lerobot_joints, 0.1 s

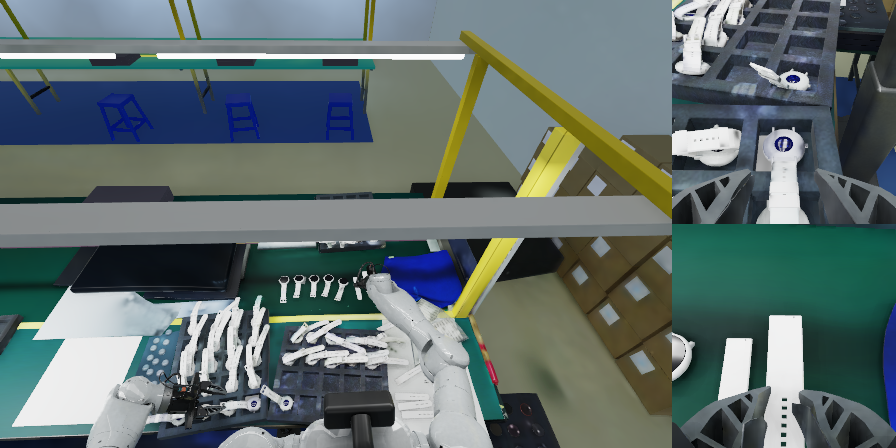R joints -33 -71 29 -55 78 38 -29, 670 -125 54, 64 7 -76, 11 -99 0, 18. L joints -4 16 34 -86 -47 -33 -79, 205 388 106, 9 -80 -60, -99 -12 0, 34. Camera -82 51 1178, 71 -3 -71, -3 -100 1
{"right_j1.pos": -33.2, "right_j2.pos": -70.6, "right_j3.pos": 28.6, "right_j4.pos": -54.8, "right_j5.pos": 78.1, "right_j6.pos": 38.1, "right_j7.pos": -29.3, "right_grip.pos": 23, "left_j1.pos": -3.5, "left_j2.pos": 15.7, "left_j3.pos": 33.7, "left_j4.pos": -85.6, "left_j5.pos": -47.3, "left_j6.pos": -32.8, "left_j7.pos": -79.4, "left_grip.pos": 43}

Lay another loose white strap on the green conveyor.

{"right_j1.pos": -33.4, "right_j2.pos": -71.4, "right_j3.pos": 27.7, "right_j4.pos": -52.7, "right_j5.pos": 77.3, "right_j6.pos": 36.8, "right_j7.pos": -27.9, "right_grip.pos": 0, "left_j1.pos": -3.5, "left_j2.pos": 15.7, "left_j3.pos": 33.7, "left_j4.pos": -85.6, "left_j5.pos": -47.3, "left_j6.pos": -32.8, "left_j7.pos": -79.4, "left_grip.pos": 43}
